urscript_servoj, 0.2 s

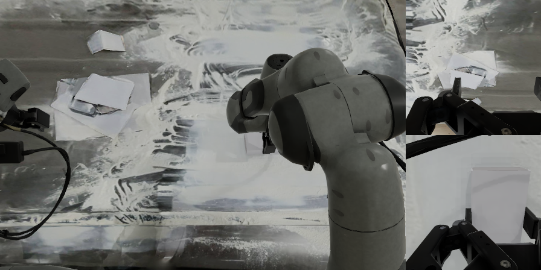R joints 25 28 -13 -121 12 154 -91, 589 -184 45, 9 1 -100, -99 -9 -9, 61. L joints 3 -63 9 -162 4 126 8, 345 362 385, 46 -1 -89, -1 100 -2, 87. Camera -314 -26 1179, 63 1 -77, 2 -100 0
servoj([0.4299, 0.4918, -0.2245, -2.1151, 0.2044, 2.6823, -1.5903]) # right
rq_move(78) # right
servoj([0.0497, -1.0959, 0.1644, -2.8208, 0.0692, 2.1947, 0.1344]) # left
rq_move(0) # left

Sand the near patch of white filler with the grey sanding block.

servoj([0.3181, 0.4661, -0.2124, -2.1589, 0.2206, 2.7047, -1.7138]) # right
rq_move(193) # right
